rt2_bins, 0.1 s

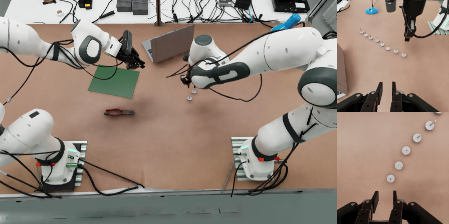R 342 -186 157, 2 -1 -100, -2 -100 1, 31. L 420 83 248, -1 -71 -71, -100 1 1, 22. Camera -222 -25 1076, 40 -3 -91, -3 -100 2

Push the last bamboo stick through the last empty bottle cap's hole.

0 128 128 128 128 127 128 164 128 128 128 128 128 128 195
